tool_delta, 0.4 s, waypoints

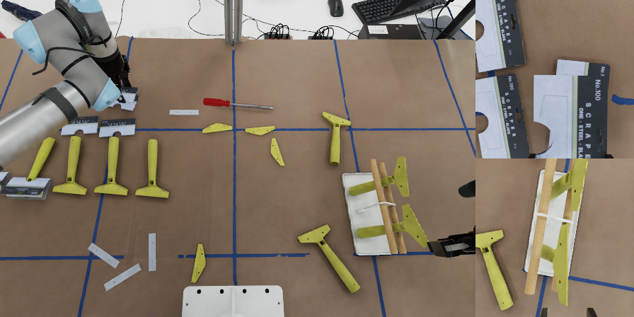R 434 554 30, 0 100 0, 98 0 18, 41. L -355 714 507, -4 99 -10, 10 10 99, 64. Camera 779, 2 93 37, 100 -2 0

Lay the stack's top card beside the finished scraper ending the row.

R500500500500500500499 L391426493493497483487
